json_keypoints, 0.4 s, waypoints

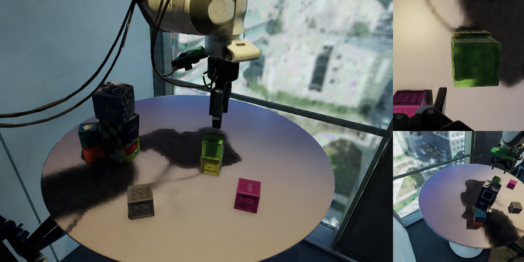R 667 -146 160, 3 -1 -100, 95 31 3, 88. Camera 162 -406 439, 73 48 -49, 56 -83 3
{"arm": {"points": [662.5, -145.5, 279.9, 615.2, -162.8, 158.4, 717.9, -129.8, 161.6]}}

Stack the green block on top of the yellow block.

{"arm": {"points": [654.2, -142.0, 300.2, 603.4, -159.1, 180.0, 705.7, -125.1, 180.3]}}
